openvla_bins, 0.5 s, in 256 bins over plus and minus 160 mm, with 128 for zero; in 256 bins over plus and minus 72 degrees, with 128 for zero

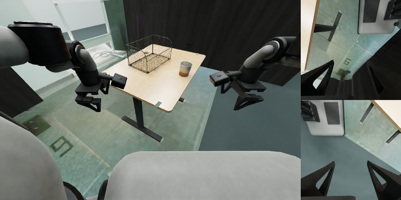R 305 -4 403, -2 72 70, -3 -70 72, 89. L -186 1 403, 0 69 73, -1 73 -69, 89. Base. Camera 422, 0 -70 -72

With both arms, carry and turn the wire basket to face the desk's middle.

128 108 108 128 128 128 253 128 108 108 128 128 128 252 128 128 128
